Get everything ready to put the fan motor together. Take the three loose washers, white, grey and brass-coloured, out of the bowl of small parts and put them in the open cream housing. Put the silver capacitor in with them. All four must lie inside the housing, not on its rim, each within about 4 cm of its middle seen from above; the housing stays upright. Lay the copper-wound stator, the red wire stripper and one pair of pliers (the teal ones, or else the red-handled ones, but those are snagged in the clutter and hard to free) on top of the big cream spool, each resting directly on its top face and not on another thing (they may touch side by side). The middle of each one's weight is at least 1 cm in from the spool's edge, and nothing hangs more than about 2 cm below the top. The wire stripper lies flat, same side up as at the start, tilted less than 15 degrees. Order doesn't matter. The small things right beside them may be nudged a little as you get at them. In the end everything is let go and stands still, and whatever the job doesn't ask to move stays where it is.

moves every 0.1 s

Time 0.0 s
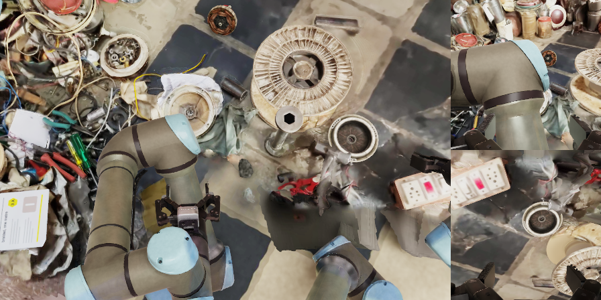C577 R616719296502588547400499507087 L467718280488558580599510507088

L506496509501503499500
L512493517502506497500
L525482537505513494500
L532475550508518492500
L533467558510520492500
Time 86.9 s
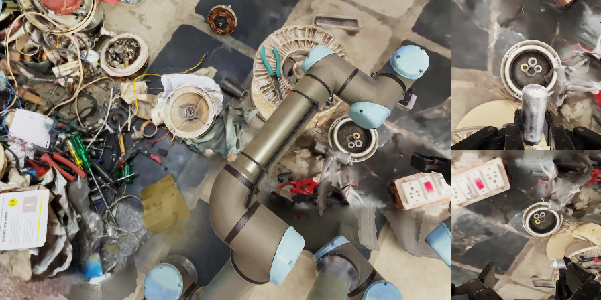C577 R616719296502588547400499507087 L592761339499600500454500411027

L529556481501504503490
L520562486501502503490
L510566492502501504490
L507567494501501503490
L503566497502500505490
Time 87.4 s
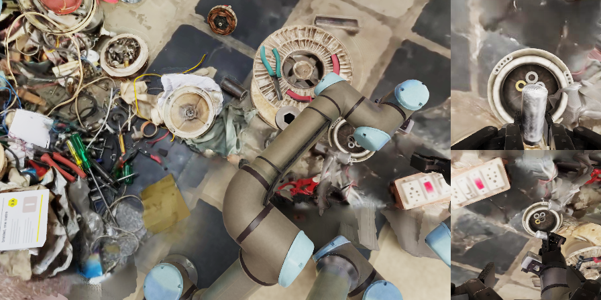C577 R616719296502588547400499507087 L600789334495600503451500413027

L502564497502500505490
L498555499505500509490
L495547501506500511490
L496532502504500509490
L499523501502500504490
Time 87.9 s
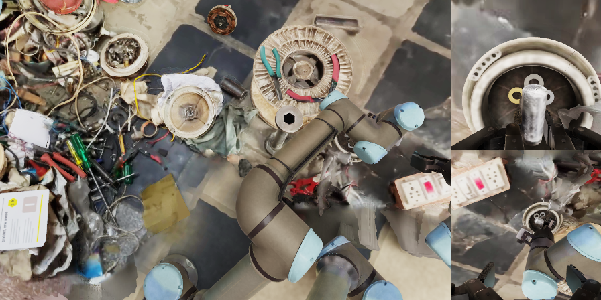C577 R616719296502588547400499507087 L599809334482598510451500413027

L500512500500500501515
L500509499500500501515
L500505499500500501515
L500502500500500500507
hold
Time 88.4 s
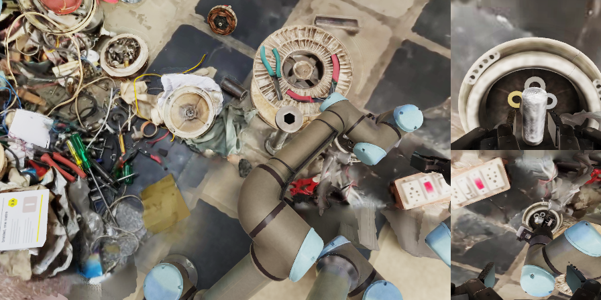C577 R616719296502588547400499507087 L599812334482598510451500413042

hold
hold
hold
L501492500499500498500
L502484499498500496500
L504465498496500492500
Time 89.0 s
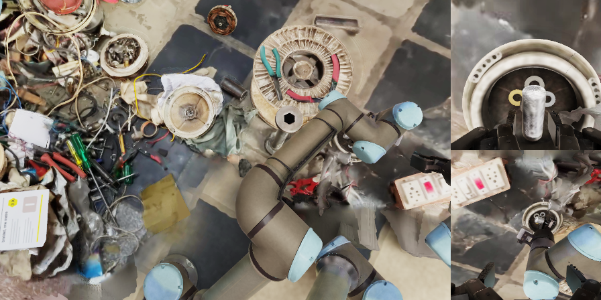C577 R616719296502588547400499507087 L599808333485599508451500413042

L505454498495500491500
L503439500496500493500
L501432502498500497500
L499427503
L500428504
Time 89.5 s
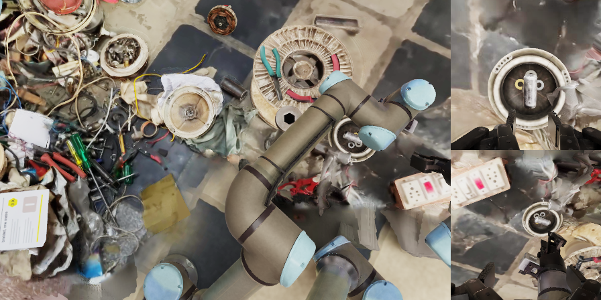C577 R616719296502588547400499507087 L600780334492600503451499413042

L496429508
L491430512501499499500
L477443523502498498500
L467453532502497497500
L456471542503496496540
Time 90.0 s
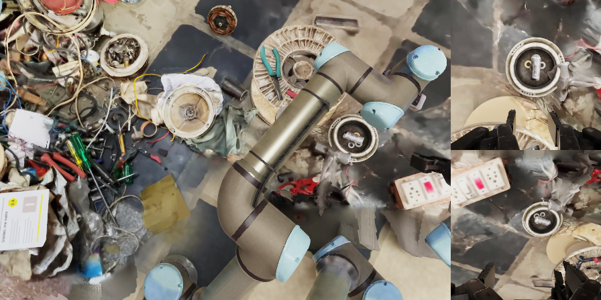C577 R616719296502588547400499507087 L591754343495600505454502411043

L452483546503496495540
L448494548504495495540
L448495548503496495530
L448496547503495495517
L449496547503496495500
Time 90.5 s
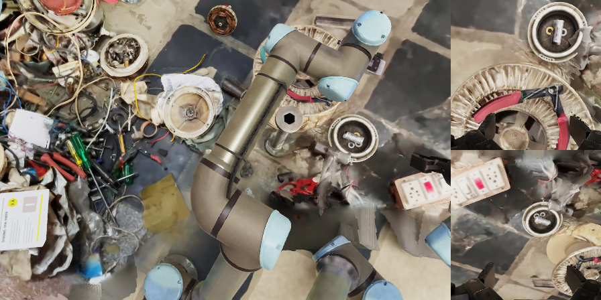C577 R616719296502588547400499507087 L568750365502599510461510409088

L448497547504495495500
L448497548504496495500
L447499547504496495500
L448501547503496496500
L447504546503496496500
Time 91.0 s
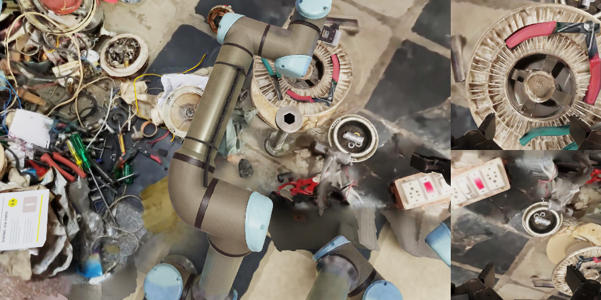C577 R616719296502588547400499507087 L544749387509598517468518407088

L447506546503496496500
L446511545502497496500
L447514544502497496500
L447516544502497496500
L446517544503496497500
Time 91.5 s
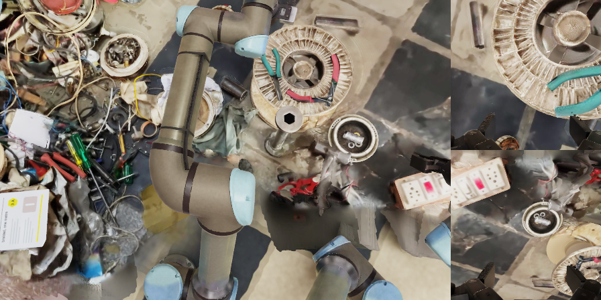C577 R616719296502588547400499507087 L520754408514597521474524406088

L446520543502497497500
L446519543502497497500
L446519542502497497500
L446519542502497497500
L447521543502497497500
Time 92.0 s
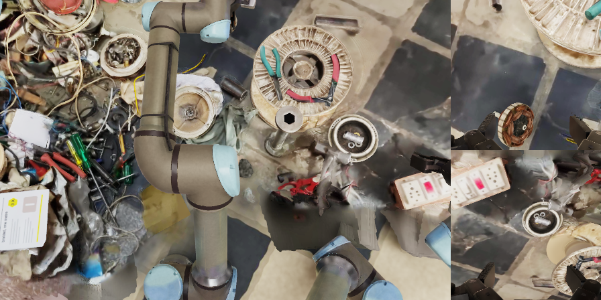C577 R616719296502588547400499507087 L495762427517595525480529406088

L448524543502497497500
L458534541502497497500
L468543539502498497500
L485546531
L495543523
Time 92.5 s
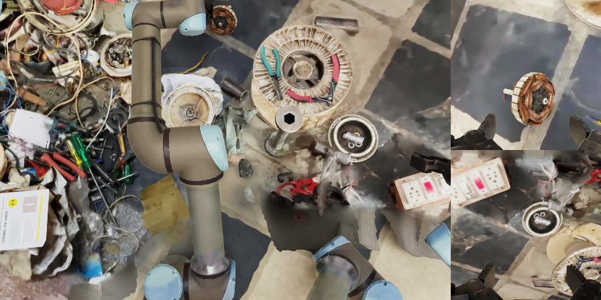C577 R616719296502588547400499507087 L480778444520594529485532407088

L503533513500499499500
L504525508
L503513503
L502508501
L501504500
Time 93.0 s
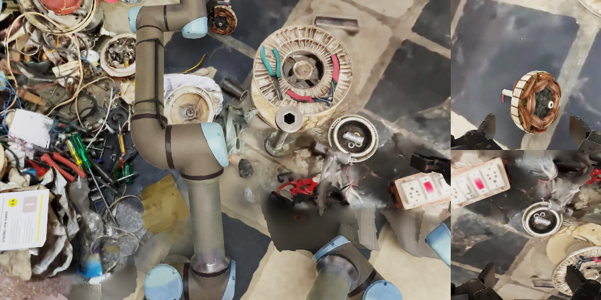C577 R616719296502588547400499507087 L481785447521593529486533406088

L501503500
L501502500
L501502500
L501502500
L501503500
L501502500
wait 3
L502508503
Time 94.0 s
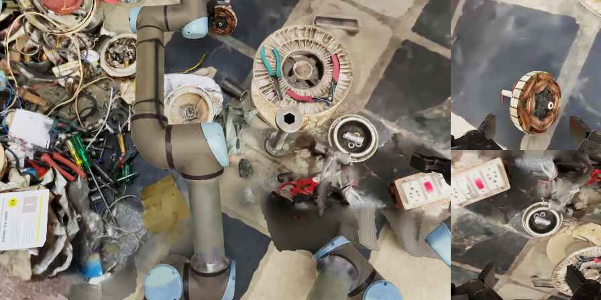C577 R616719296502588547400499507087 L481786447521593529486532406088

L504515505
L506524508
L507528510
L505525509
L504519507
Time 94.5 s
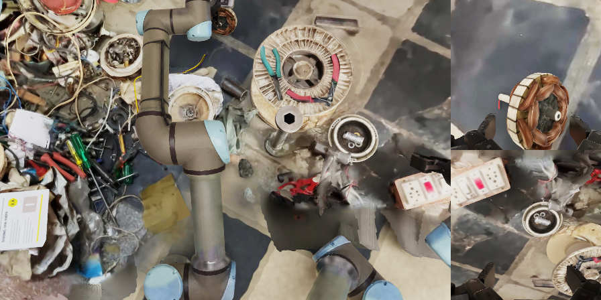C577 R616719296502588547400499507087 L484796450521593529486532406088

L503514504
L503513504
L503513504
L503513505
L503512504
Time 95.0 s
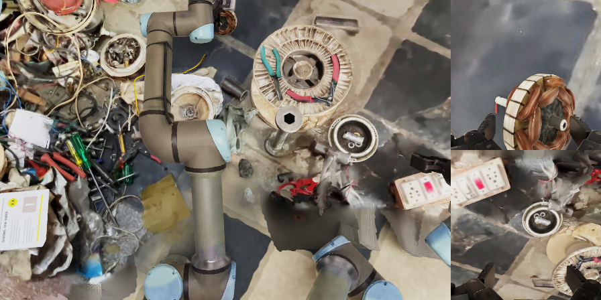C577 R616719296502588547400499507087 L485802452521593529486532406088

L502510504
L501506502500500500460
L500502501500500500460
L500500500500500500460
L500500500500500500460
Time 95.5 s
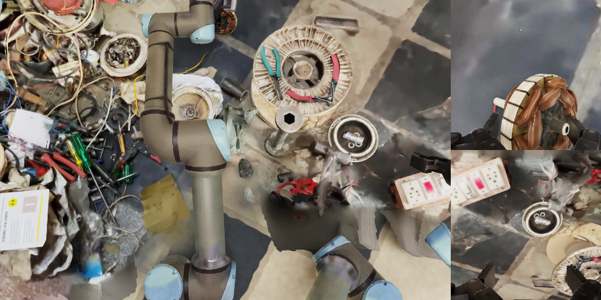C577 R616719296502588547400499507087 L486804453521593529486532406080

L499492498500500500460
L499484495500500500460
L498471492
L498460492
L498462493
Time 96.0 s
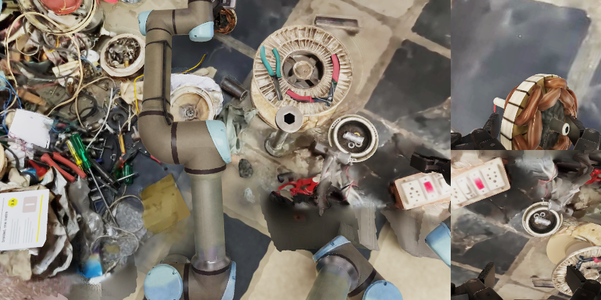C577 R616719296502588547400499507087 L485796450521594528486531406080

L498471495
L498483498
L498489500
L499493501
L499492501
L500492501
L500493501
L500493502
L499493502
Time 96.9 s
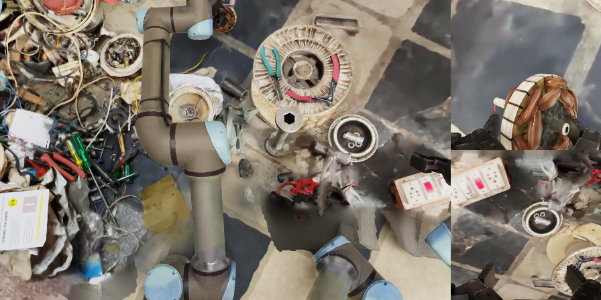C577 R616719296502588547400499507087 L485792449521594528486531406080

L499493502
L500494501
L500494501
L500494501
L499494501
L499494501
L500494501
L499495501
L500495501
L500495501
L500495501
L502487499501502500490
L505480496501504500490
L512464491500508500490
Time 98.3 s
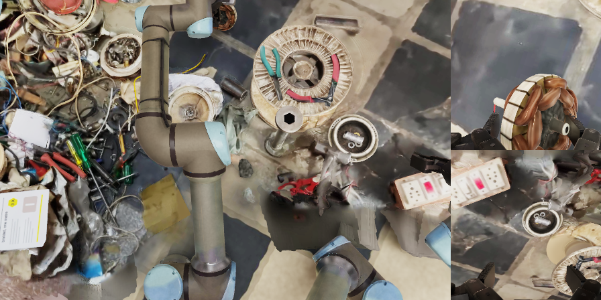C577 R616719296502588547400499507087 L486788448522594528483532407080

L518454488500510500490
L524441485501513500490
L526437482501515500490
L532438477501517500490
L536442474500519500490
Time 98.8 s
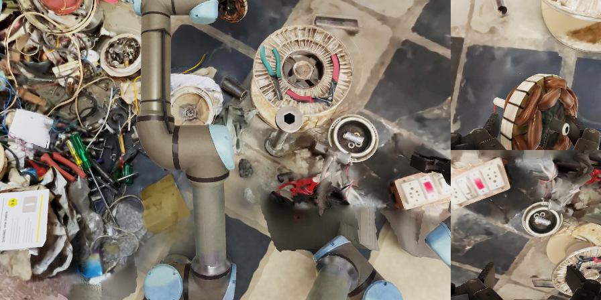C577 R616719296502588547400499507087 L496764441527593524465532412080

L544454467500520500490
L548459465500522500490
L553477460499522500490
L555477460501523500490
L557489457500521500490
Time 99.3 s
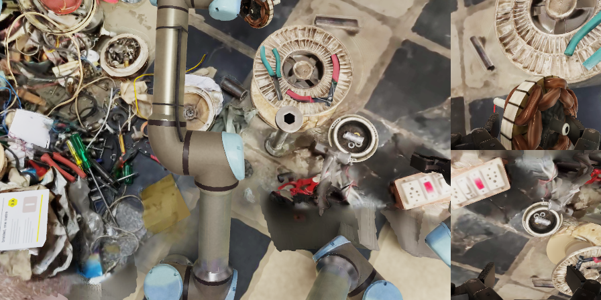C577 R616719296502588547400499507087 L520748423533593512435532431080

L558488457500520500490
L558495457500516500490
L557500457500514500490
L554507459500511500490
L552509462500509500490
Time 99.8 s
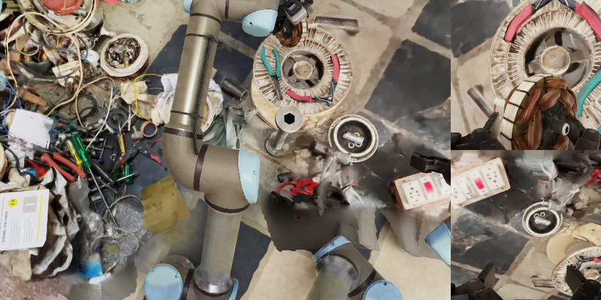C577 R616719296502588547400499507087 L545747403535593504421532448080

L534521475500505500490
L518529486
L503528497
L502520498
L500508500
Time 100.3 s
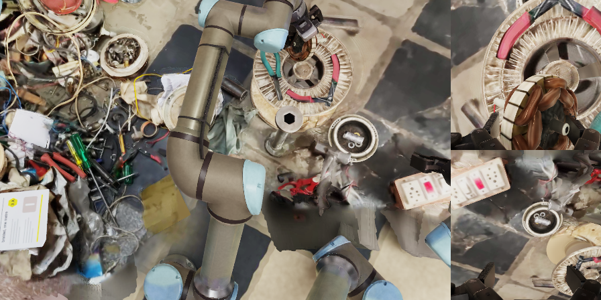C577 R616719296502588547400499507087 L552758398535593503419532450080

L500504500
L500500500500501500514
L500500500500501500508
L500500500500501500508
hold
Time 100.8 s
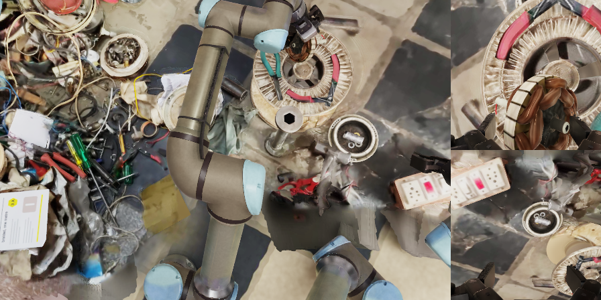C577 R616719296502588547400499507087 L552757398536593503419532451087

L500502499
L500502499
L499502499
L499503500
L499503500
L500503500
L500504499
L500504499
L499504500
L499504500
L500504500
L500504499
L500504499
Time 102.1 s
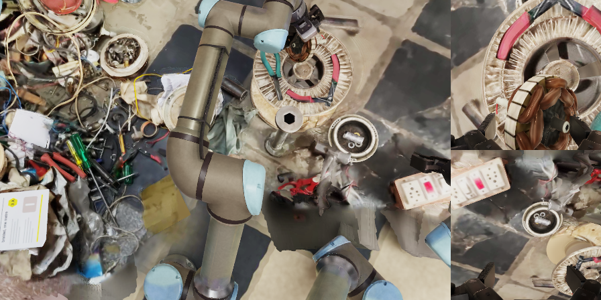C577 R616719296502588547400499507087 L552757398536593503419533451087

L496496499
L493486499
L488473499
L486466498
L480458492
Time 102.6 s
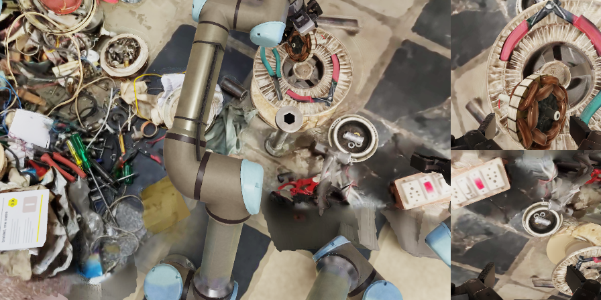C577 R616719296502588547400499507087 L548748398536593503419532451087

L476455486
L474457481
L476463480
L482475484
L487483489
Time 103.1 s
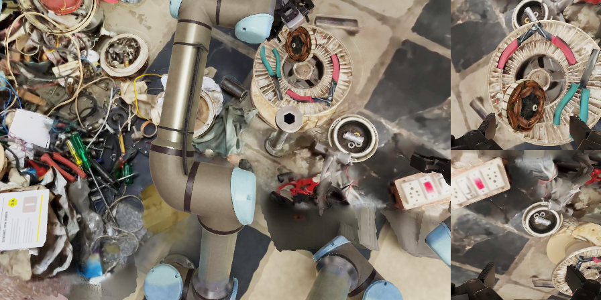C577 R616719296502588547400499507087 L539731390536593503419532451087

L494494495
L497498497
L499502499
hold
hold
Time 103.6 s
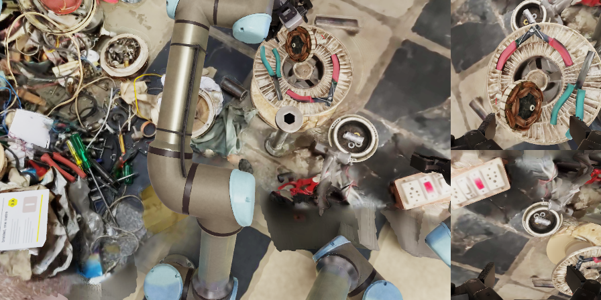C577 R616719296502588547400499507087 L537729389536593503419532451087

hold
hold
hold
hold
hold
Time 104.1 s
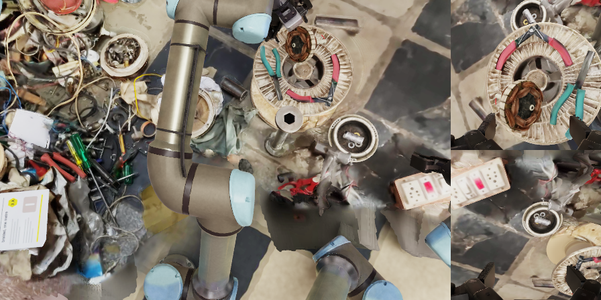C577 R616719296502588547400499507087 L537730389536593503419532451087

hold
hold
hold
hold
hold
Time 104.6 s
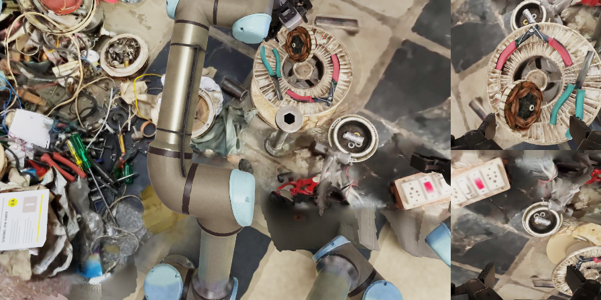C577 R616719296502588547400499507087 L537730389536593503419532451087

done
